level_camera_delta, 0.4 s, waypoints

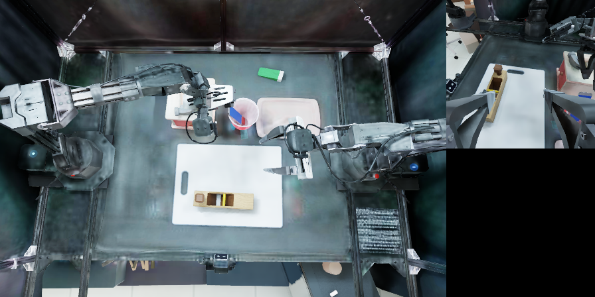R 105 721 151, -84 54 -8, -12 -3 99, 61. L -4 806 320, 40 92 2, 92 -40 0, 46. Camera 974, -1 97 23, 100 1 0

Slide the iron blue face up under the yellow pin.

R500500500500500500500 L516533502500499499501
